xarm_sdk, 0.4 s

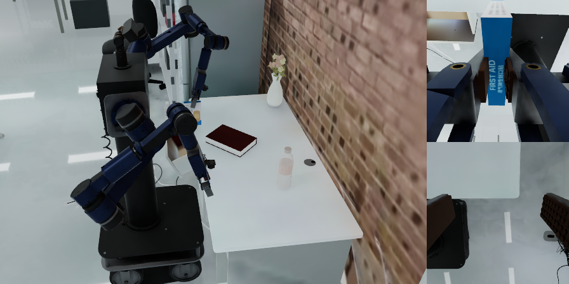R 239 -505 252, 29 1 -96, -1 -100 -1, 75. L 250 186 208, -25 -1 -97, 1 -100 0, 11. Camera 105 -1553 1169, 12 82 -56, 99 -14 0
right.set_servo_cartesian([238.6, -504.6, 251.9, -179.2, -17.1, -0.8])
right.set_gripper_position(845)
left.set_servo_cartesian([250.0, 185.9, 207.9, 179.8, 14.4, 0.3])
left.set_gripper_position(129)

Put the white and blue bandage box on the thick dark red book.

right.set_servo_cartesian([240.7, -503.8, 252.9, -179.2, -17.1, -0.8])
left.set_servo_cartesian([263.0, 178.5, 206.6, 179.9, 14.5, 2.0])
left.set_gripper_position(61)
